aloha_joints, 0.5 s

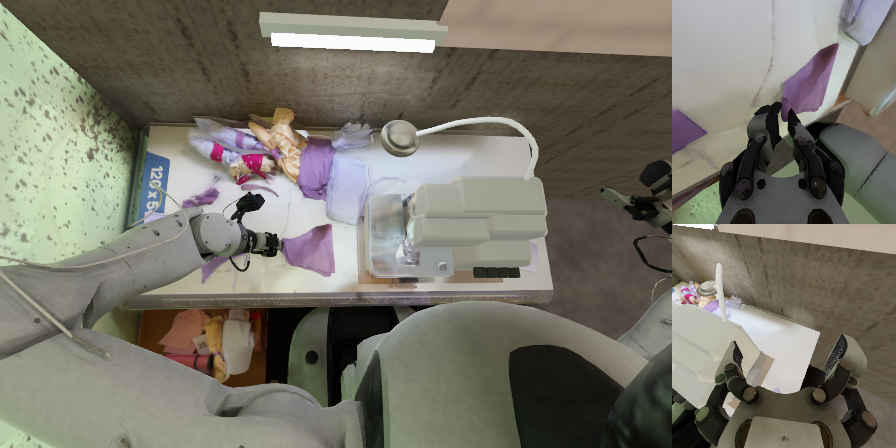R joints -96 -70 148 -119 -14 -47 74, 354 -439 325, 88 37 -30, 39 -92 -2, 121. L joints -12 -27 59 -96 -37 -12 -26, 289 288 51, 2 -52 -85, -2 -85 52, 7. Camera 158 198 864, 22 -8 -97, -6 -100 7
[-0.214, -0.464, 1.034, -1.680, -0.653, -0.212, -0.449, 0.06, -1.684, -1.226, 2.581, -2.081, -0.252, -0.818, 1.289, 1.00]

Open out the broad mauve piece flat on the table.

[-0.190, -0.525, 1.032, -1.674, -0.661, -0.110, -0.422, 0.00, -1.684, -1.226, 2.581, -2.081, -0.252, -0.818, 1.289, 1.00]
